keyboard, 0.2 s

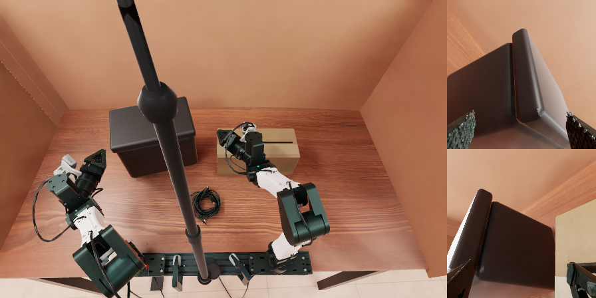R 17 784 594, -58 26 77, 55 83 13, 74. L -420 754 473, 12 12 99, 50 -86 5, 74. Camera 1002, 1 83 56, 100 -1 0

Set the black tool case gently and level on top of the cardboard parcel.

R> a19 w20 k2 q1 j5 x1 L> a8 f3 w14 k1 e2 l5 x1
